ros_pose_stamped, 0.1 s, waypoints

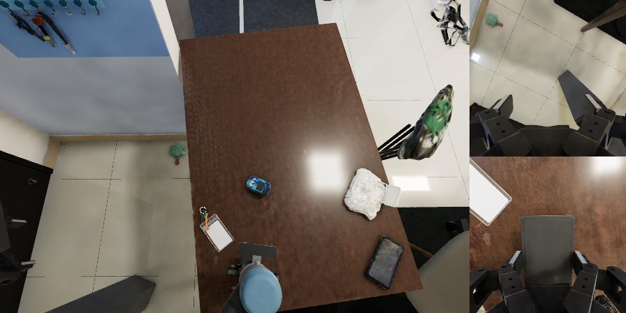R 427 -241 76, -1 0 -100, 24 -97 0, 61. L 328 254 307, -2 -1 -100, -66 -75 2, 85. Camera 508 -160 846, 29 11 -95, 35 -94 0
right_pose: {position: {x: 0.4272, y: -0.2414, z: 0.0758}, orientation: {x: -0.993, y: -0.119, z: 0.003, w: 0.002}}
right_gripper: {position: 0.0614}
left_pose: {position: {x: 0.3278, y: 0.2543, z: 0.3073}, orientation: {x: 0.937, y: -0.350, z: -0.006, w: 0.007}}
left_gripper: {position: 0.0849}

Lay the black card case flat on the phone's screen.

right_pose: {position: {x: 0.4431, y: -0.2749, z: 0.0975}, orientation: {x: -0.993, y: -0.122, z: 0.000, w: 0.001}}
right_gripper: {position: 0.0514}
left_pose: {position: {x: 0.3277, y: 0.2543, z: 0.3072}, orientation: {x: 0.937, y: -0.350, z: -0.006, w: 0.007}}
